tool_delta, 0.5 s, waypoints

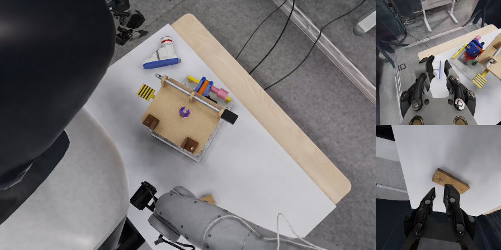R -25 1043 24, 0 100 0, 59 0 81, 20. L -121 864 501, 85 47 23, 26 0 -96, 22. Camera 1115, 0 96 26, 100 0 0

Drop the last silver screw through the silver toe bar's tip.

R500501535500500500499 L500500500500500500501
